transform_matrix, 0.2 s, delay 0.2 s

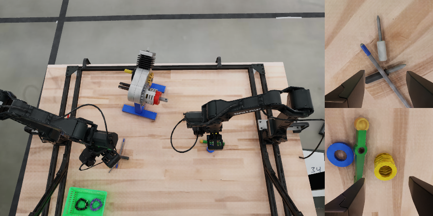R 12 -211 70, 0 -14 -99, 100 -2 0, 41. L -86 231 71, -22 -23 -95, 64 70 -32, 39. Camera -276 -16 1053, 38 2 -92, 0 -100 -3
right matrix: 0.017 1.000 -0.002 0.012 0.990 -0.017 -0.139 -0.211 -0.139 0.000 -0.990 0.070; gripper: 0.041
left matrix: -0.738 0.636 -0.224 -0.086 0.675 0.702 -0.229 0.231 0.011 -0.320 -0.947 0.071; gripper: 0.039

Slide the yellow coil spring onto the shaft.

right matrix: 0.014 1.000 -0.003 0.014 0.990 -0.014 -0.138 -0.220 -0.139 -0.001 -0.990 0.029; gripper: 0.040
left matrix: -0.738 0.637 -0.223 -0.086 0.675 0.701 -0.230 0.230 0.010 -0.320 -0.947 0.071
